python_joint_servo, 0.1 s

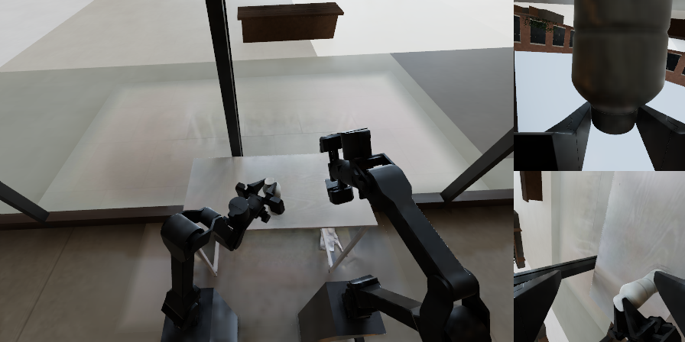R joints 12 67 70 -45 2 88, 329 -180 329, 74 13 -66, -64 -17 -75, 86. L joints -36 112 32 81 0 168, 374 -22 190, 81 -59 2, 58 79 -21, 34. Camera -95 23 845, 63 0 -78, -4 -100 -3
right.servo_j([0.215, 1.166, 1.223, -0.786, 0.027, 1.542])
right.gripper.move(0.086)
left.servo_j([-0.629, 1.960, 0.561, 1.416, 0.006, 2.931])
left.gripper.move(0.034)

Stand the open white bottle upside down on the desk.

right.servo_j([0.249, 1.155, 1.210, -0.778, 0.029, 1.565])
left.servo_j([-0.620, 1.942, 0.555, 1.409, 0.013, 2.863])
left.gripper.move(0.024)
